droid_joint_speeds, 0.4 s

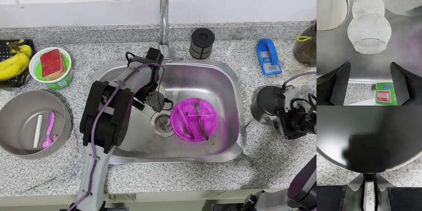R joints -37 92 52 -34 -21 -51, 263 -382 199, 43 13 -89, 29 -96 0, 8. L joints -21 136 99 -51 -18 99, 457 140 143, 15 27 -95, -86 51 1, 69. Camera -4 37 1024, 41 -1 -91, -3 -100 0

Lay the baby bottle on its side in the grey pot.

[0.00, 0.00, 0.00, 0.00, 0.00, 0.00, 1.00, -0.02, 0.03, -0.16, 0.25, -0.07, 0.00, 0.04]
